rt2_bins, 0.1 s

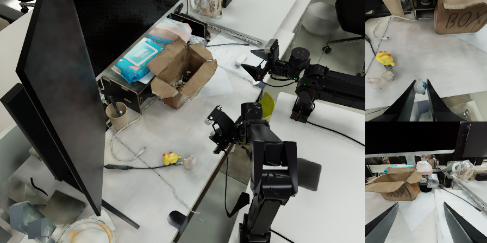R 250 -307 153, 100 -4 -9, -5 -100 -4, 87. L 242 27 77, 70 -11 -71, -15 -99 1, 21. Camera 61 622 990, 27 -53 -81, -89 -46 0

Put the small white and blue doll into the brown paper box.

0 128 128 128 128 128 128 0 140 118 145 127 127 125 255
